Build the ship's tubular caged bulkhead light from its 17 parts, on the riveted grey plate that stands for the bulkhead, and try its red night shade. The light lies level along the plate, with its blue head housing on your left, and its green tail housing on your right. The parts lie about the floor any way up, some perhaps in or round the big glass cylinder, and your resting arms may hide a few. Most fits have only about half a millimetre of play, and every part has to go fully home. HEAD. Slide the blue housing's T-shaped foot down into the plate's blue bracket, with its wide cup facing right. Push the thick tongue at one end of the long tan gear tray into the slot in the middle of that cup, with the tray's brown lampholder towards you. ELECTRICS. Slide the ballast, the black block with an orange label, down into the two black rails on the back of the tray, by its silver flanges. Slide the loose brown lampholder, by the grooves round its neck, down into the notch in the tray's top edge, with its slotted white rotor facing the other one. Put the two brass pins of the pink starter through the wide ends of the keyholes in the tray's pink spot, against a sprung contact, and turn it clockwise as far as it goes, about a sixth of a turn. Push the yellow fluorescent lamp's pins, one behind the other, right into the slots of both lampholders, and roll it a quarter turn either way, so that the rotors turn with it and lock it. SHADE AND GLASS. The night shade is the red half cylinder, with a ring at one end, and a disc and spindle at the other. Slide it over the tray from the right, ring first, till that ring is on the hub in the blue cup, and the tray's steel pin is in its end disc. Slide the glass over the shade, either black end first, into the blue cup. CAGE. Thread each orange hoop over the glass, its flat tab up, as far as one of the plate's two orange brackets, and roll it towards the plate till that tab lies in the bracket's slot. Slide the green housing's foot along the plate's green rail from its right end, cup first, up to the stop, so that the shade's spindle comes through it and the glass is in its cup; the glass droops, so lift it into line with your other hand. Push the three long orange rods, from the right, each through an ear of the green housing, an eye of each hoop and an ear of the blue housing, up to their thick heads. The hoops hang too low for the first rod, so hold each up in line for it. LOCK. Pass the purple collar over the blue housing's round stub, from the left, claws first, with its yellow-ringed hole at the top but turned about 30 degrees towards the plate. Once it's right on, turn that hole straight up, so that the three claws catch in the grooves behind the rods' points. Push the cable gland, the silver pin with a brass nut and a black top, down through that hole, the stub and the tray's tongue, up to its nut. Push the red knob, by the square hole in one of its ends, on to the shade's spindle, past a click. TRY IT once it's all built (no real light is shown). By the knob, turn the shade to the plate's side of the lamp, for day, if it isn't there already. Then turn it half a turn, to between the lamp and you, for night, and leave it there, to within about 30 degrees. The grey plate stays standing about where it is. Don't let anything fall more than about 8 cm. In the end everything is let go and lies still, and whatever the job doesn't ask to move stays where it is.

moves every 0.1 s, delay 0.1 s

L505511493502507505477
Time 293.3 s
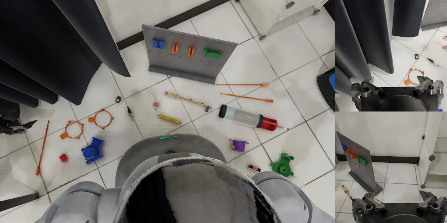C579 R649681308455559567584501555097e634659184 L360717287525582552591498459096e388660173

L509523485503514511477
L516535476504520516484e514491474
L519538475506525520500e516489471
L520538473506527520500
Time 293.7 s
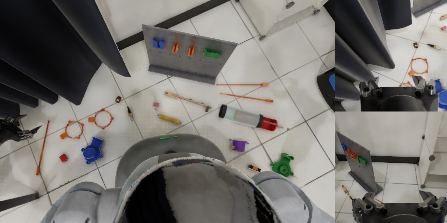C579 R649681308455559567584501555097e634659184 L363727281520583551578519440074e392659167

L520535476506527520500
L518533477506527521500
L519532478506527520500
L518530479506527520500
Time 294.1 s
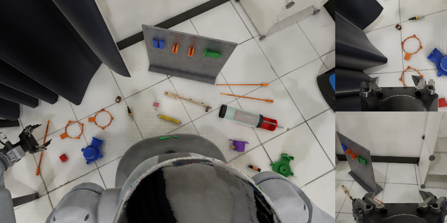C579 R649681308455559567584501555097e634659184 L370743271512585552531546417074e402657156

L517529480506527520500
L517528481507527520500
L517529480507526520500
L518529480506526519500e508485488
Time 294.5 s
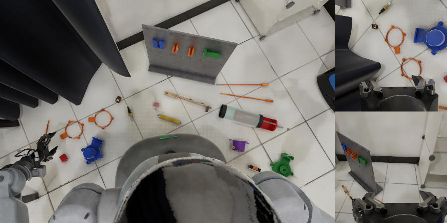C579 R649681308455559567584501555097e634659184 L374753265506583555485555418074e409656150

L518529480506526519500e496477493
L515531477505527521500
L516533476505526520500
L516533476505526520500
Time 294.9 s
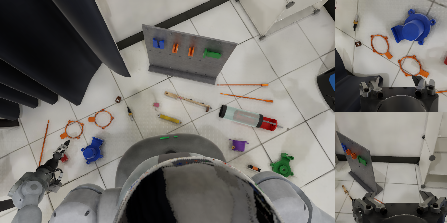C579 R649681308455559567584501555097e634659184 L382766258503579562433547443074e411651147

L515535474505526520500
L516537473505526520500
L516539472505526521500
L516539473505524519500e494513509
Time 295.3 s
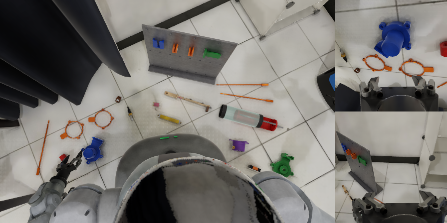C579 R649681308455559567584501555097e634659184 L388777250503575566407526475074e410652148

L514538473505522517500e495516510
L510532477503516513500
L507526480501511509500
L503514490501506505500
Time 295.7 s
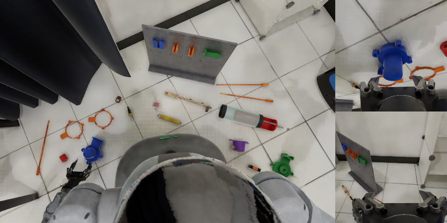C579 R649681308455559567584501555097e634659184 L395790242506572570400505504074e408657151

L499506496
hold
hold
hold
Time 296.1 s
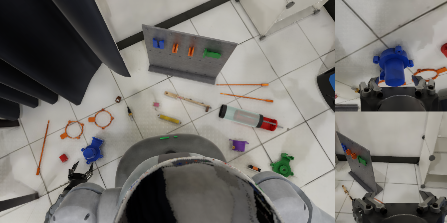C579 R649681308455559567584501555097e634659184 L395793240507572570400502508074e409660152

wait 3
L502509508
L503518516499499500500
L503523522
L503524522
L502520517e495518517
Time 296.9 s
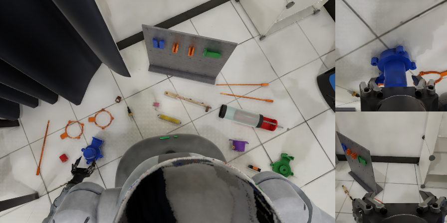C579 R649681308455559567584501555097e634659184 L396800247506572569400502507074e409667155

L501515512e493512515
L500510508
L500507507
L499504503500500500460
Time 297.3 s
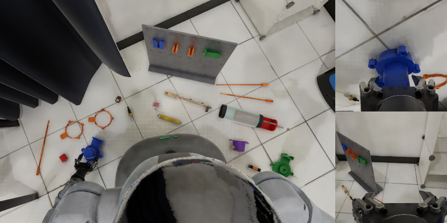C579 R649681308455559567584501555097e634659184 L397805253506572569400502507074e408673160

L500502500500500500460
L501501499500500500460
L500501499500500500460
L500501499500500500460
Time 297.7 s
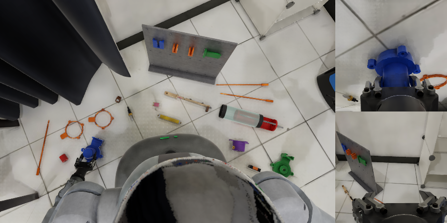C579 R649681308455559567584501555097e634659184 L396806253506572570400501507056e408673161

L500501499499500500460
hold
hold
hold
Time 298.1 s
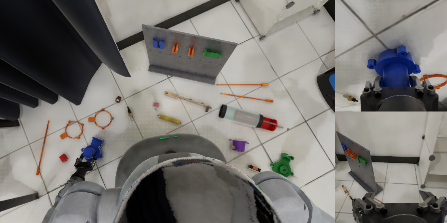C579 R649681308455559567584501555097e634659184 L396806253506572569400501507056e407672160

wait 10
L500486499
L500471499
L511455515500500496490
L523446532500500491490
L533443546500500487490e472468509
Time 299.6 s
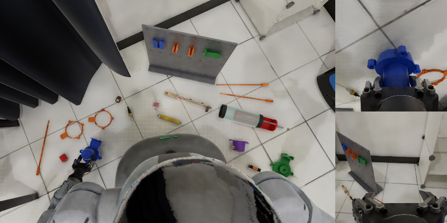C579 R649681308455559567584501555097e634659184 L399795254508574566400506505056e404664158

L536448548498500485490e472474516
L540451549497501484490
L541452548497501484490
L540453548498501484490
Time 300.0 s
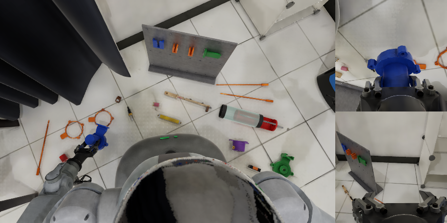C579 R649681308455559567584501555097e634659184 L411777271523575563404528502056e394655163

L540454550498500483490
L539455550497500482490
L539455550497500482490e483508530
L538456550497499483490e484510534
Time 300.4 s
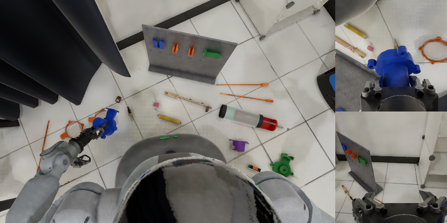C579 R649681308455559567584501555097e634659184 L426760290541570559415552498056e389658171

L540459548497500483490
L541460547497500482490
L538461547496499482490
L537462547496499482490e486508550
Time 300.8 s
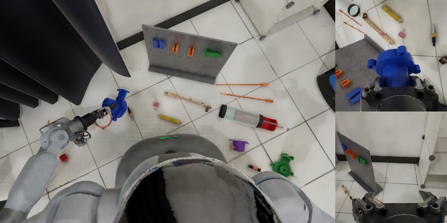C579 R649681308455559567584501555097e634659184 L441745310558560555432573492056e384665185

L538462548496499481490e487506553
L536465547495500483490
L538466546495500482490
L539464549496499481490e512527545
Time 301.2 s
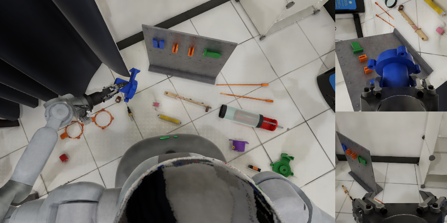C579 R649681308455559567584501555097e634659184 L458729331573544552457589485056e383674206

L538466549496498481490e512521548
L536470549495498483490
L538472547495499483490
L533476543497499484490
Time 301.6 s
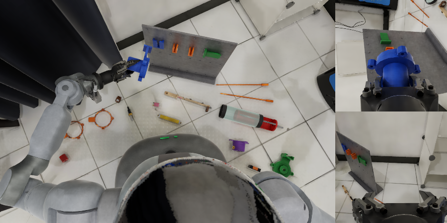C579 R649681308455559567584501555097e634659184 L474718351582527551482596477056e389684224

L527484538497498486490e517510537
L517499525497499491490e508501527
L509508515499500496490
L503516507
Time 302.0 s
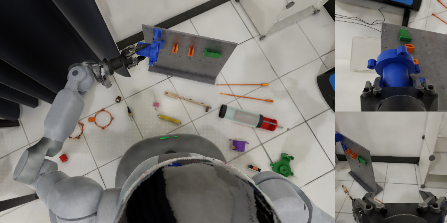C579 R649681308455559567584501555097e634659184 L481716362584518551495597475056e395689236

L501516503
L499507502e496495504
Le493493503
L498495502
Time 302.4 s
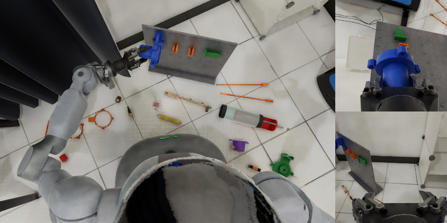C579 R649681308455559567584501555097e634659184 L482722362584518551495596474056e396690237

L500495502
L500494502
L500495502
L500496501
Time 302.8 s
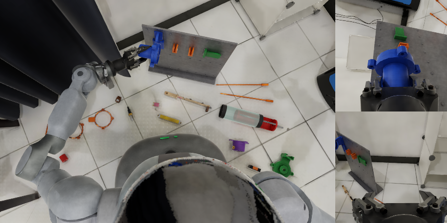C579 R649681308455559567584501555097e634659184 L482722362584518551495596474056e396689238

L500496501
L500497501
L500498501
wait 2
L499500501
L498501502501499499490
L498503502
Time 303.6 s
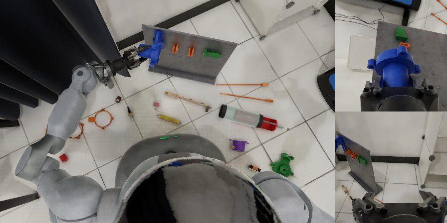C579 R649681308455559567584501555097e634659184 L482721363584516551496597475056e395689238

L498504501e492490505
L498505501e490487507
L498506502
L498506502
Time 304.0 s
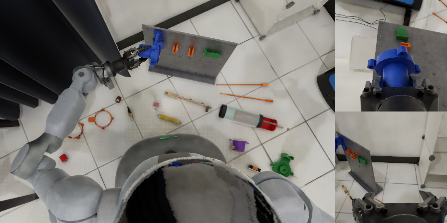C579 R649681308455559567584501555097e634659184 L482722362585515551497597476056e393686239

L498507502
L499508502e495492505
L499508501e493490506
L497508501
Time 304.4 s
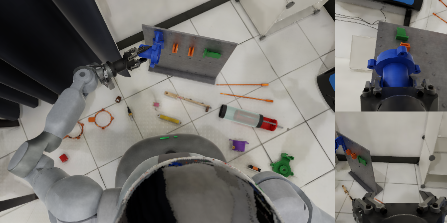C579 R649681308455559567584501555097e634659184 L482722362585515551498597476056e392685240

L497510501
L497509502
L498507501e498497502
L498506501e498496502
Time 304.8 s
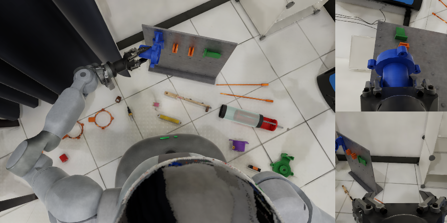C579 R649681308455559567584501555097e634659184 L482723362585515551498597476056e392684241

L498506501
L498506501
L498506501
L498506501
L498506501
L498506501
L498506501
L498506501
L498506501
L498506501
L498503501
L498500502
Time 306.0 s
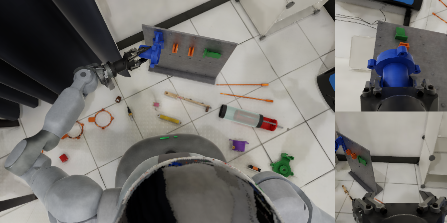C579 R649681308455559567584501555097e634659184 L482723362585515551498597476056e391683242

L498498502
L498496502e493490503
L498497501e494491503
L498499501
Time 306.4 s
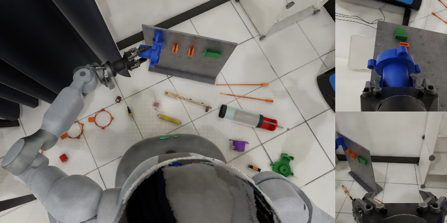C579 R649681308455559567584501555097e634659184 L482723363584516551497597475056e390681242

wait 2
L499501501
L499502501500499501490
L499503501
L499504501
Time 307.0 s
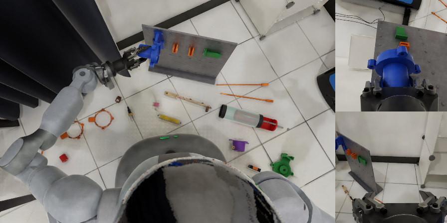C579 R649681308455559567584501555097e634659184 L482722363584516552497597475056e389680242

L499505501e497494505
L499506501e497493506
L498506501
L498506501
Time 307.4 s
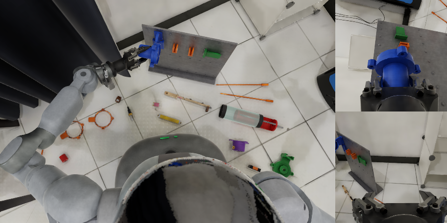C579 R649681308455559567584501555097e634659184 L482723363584516552497597476056e388679243

L498507501
L498508501
L498508501e499496504
L498507501e499496504
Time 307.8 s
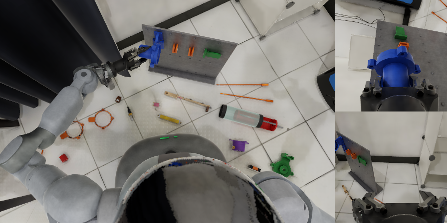C579 R649681308455559567584501555097e634659184 L482723363584515552497597476056e388678244

L498506501
L498506501
L498506501
L498506501
L498506501
L498506501
L498506501
L498506501
L498506501
L498506501
L498506501
L498503501
L498500501
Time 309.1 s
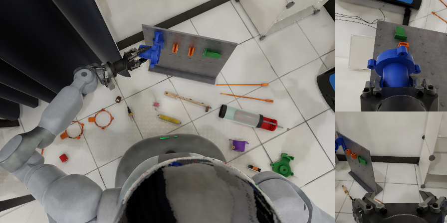C579 R649681308455559567584501555097e634659184 L482723363584515552497597476056e388677244

L498498502
L498496502
L498497501
L498498501e497495502
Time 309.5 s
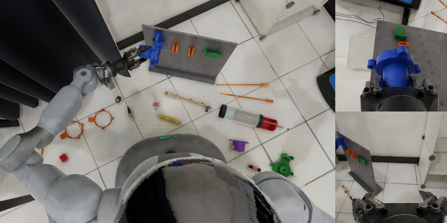C579 R649681308455559567584501555097e634659184 L482723363584517552496597475056e387677244

Le498496503
hold
hold
hold
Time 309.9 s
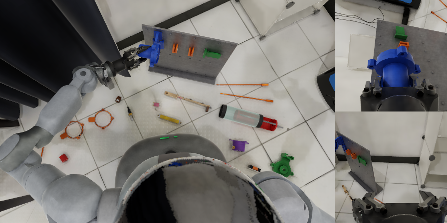C579 R649681308455559567584501555097e634659184 L481722363584517552496597475056e387676245

L500501501
L500502501
L500503501
L500504501
L500504501
L500505501e499496504
L500506501e499495505
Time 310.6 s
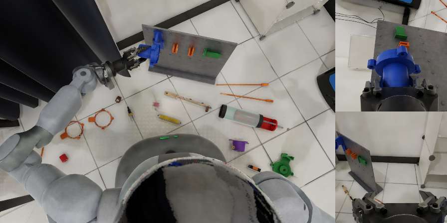C579 R649681308455559567584501555097e634659184 L481723363584516552497597475056e387676245

L500506501
L499507501
L499508501
L499507501
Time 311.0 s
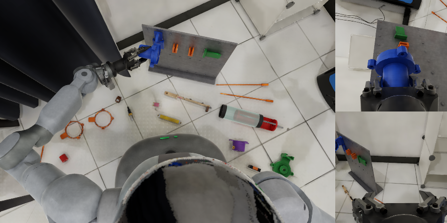C579 R649681308455559567584501555097e634659184 L482723363584516552497597476056e387674246

L499506501
L499506500
L499506500
L499506500
L499506500
L499506500
L499506500
L499506500
L499506500
L499506500
L499506500
L499506500
L499503501
L499500501
L499498501
L499496501
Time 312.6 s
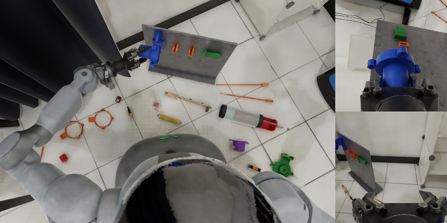C579 R649681308455559567584501555097e634659184 L482723363584516552497597475056e386674246

L499497501
L499498501
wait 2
L499498501
L498498501
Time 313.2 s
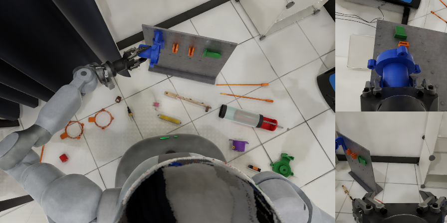C579 R649681308455559567584501555097e634659184 L481723363584517552496597475056e386674246

L498499501
L499501501
L500502501
L500503501
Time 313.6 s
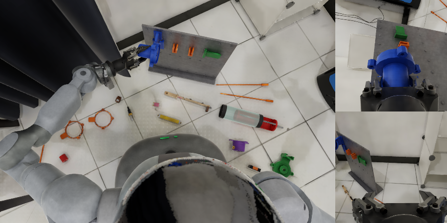C579 R649681308455559567584501555097e634659184 L481722363584517552496597475056e386674246

L500504500
L500505500e499495505
L500506500e499495505
L500506500
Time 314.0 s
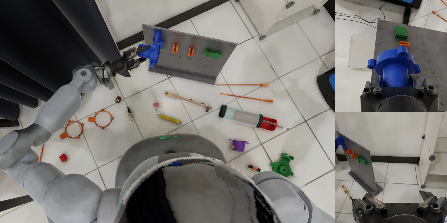C579 R649681308455559567584501555097e634659184 L481722363584516552497597475056e386673247

L500508500
L500509500
L500508500
L499507500
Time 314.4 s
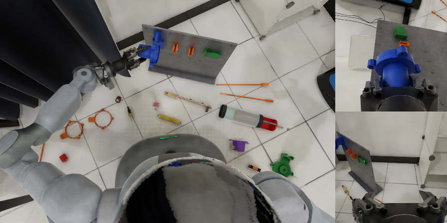C579 R649681308455559567584501555097e634659184 L481723363584516552497597476056e386673247

L499507500
L499507500
L499507500
L500507500
L500507500
L499507500
L499507500
L500507500
L500507500
L499507500
L499507500
L500504500
L500501500
L500498500
L499496500
L499497500
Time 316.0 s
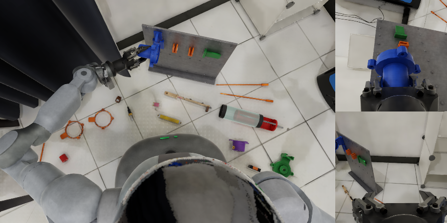C579 R649681308455559567584501555097e634659184 L481723363584517552496597475056e385672247

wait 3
L502500500
L502500501
L502501501
L502502500
L502503500
L502504500
L502505500
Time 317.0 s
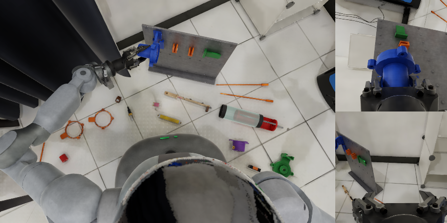C579 R649681308455559567584501555097e634659184 L481722363584517552496597475056e385672247

L502506500
L502506500e501497505
L502507500e500496506
L501507500
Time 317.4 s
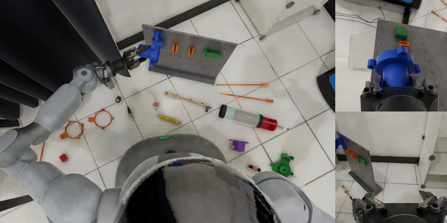C579 R649681308455559567584501555097e634659184 L481723363584516552497597475056e385672248

L500507500
L499507500
L499507500
L499507500
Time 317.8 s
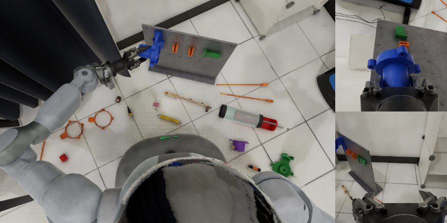C579 R649681308455559567584501555097e634659184 L482723363584516552497597476056e385671249

L500507500
L500507500
L499507500
L499507500
L499507500
L499507500
L500507500
L500507500
L499507500
L499506500
L499506500
L499507500
L500503500
L500500500
L499498500
L499496500
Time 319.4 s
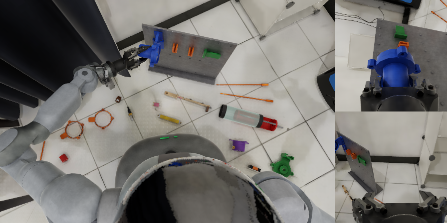C579 R649681308455559567584501555097e634659184 L482723363584516552497597475056e385671249

L499497500
hold
hold
hold
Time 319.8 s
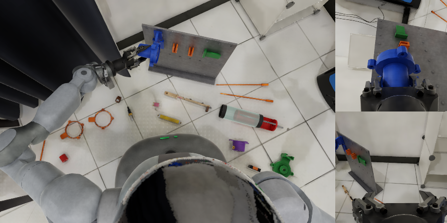C579 R649681308455559567584501555097e634659184 L481722363584517552496597475056e385670248

L500501500
L500503499
L500504499
L500504499
L500505499
L500506500
L500507499
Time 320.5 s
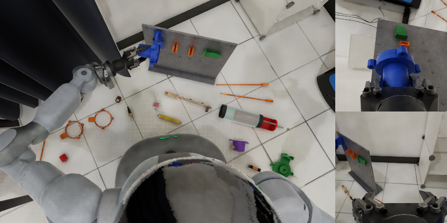C579 R649681308455559567584501555097e634659184 L481722363584516552497597475056e385670248

L500508499
L500509499
L500510499e500497504
L500509499e500497504
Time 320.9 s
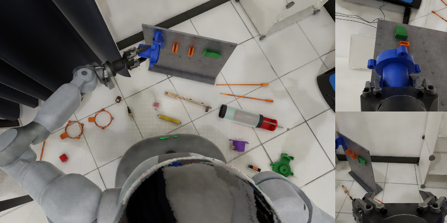C579 R649681308455559567584501555097e634659184 L481723363584516552497597476056e385671249

L499507499
L499506499
L499506499
L499506499
L499506499
L499506499
L499506499
L499506499
L499506499
L499506499
L499506499
L499506499
L499505500
L498503500
L498501500
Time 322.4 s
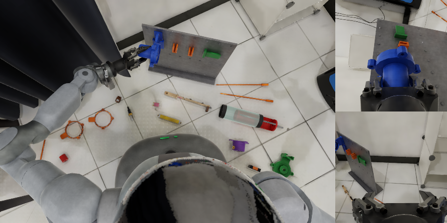C579 R649681308455559567584501555097e634659184 L482723363584516552497597475056e385670249

L498500500
L498499500
L499498500
hold
